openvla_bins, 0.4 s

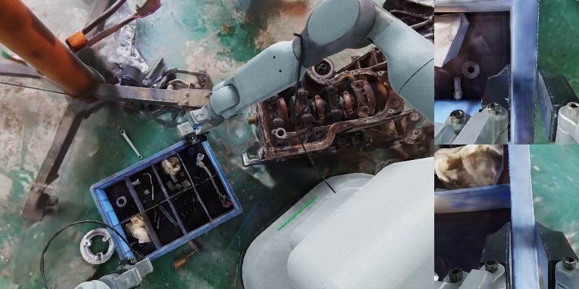R -117 -8 1029, -50 39 77, -46 -88 15, 17. L -242 392 962, 17 6 98, 46 88 -14, 17. Camera 1120, 0 -16 -99

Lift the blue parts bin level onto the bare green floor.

128 129 133 128 128 127 125 128 128 132 129 129 127 127
